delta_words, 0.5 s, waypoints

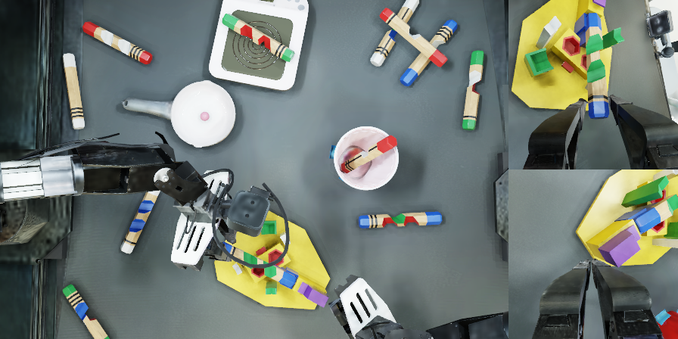R 89 794 -167, -47 88 5, -47 -29 83, 0. L -84 766 -73, 36 76 -53, -26 -47 -84, 21. Camera 863, -5 100 7, 100 6 0

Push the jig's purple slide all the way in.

R up 7 away 1 tipleft 1 L close 21
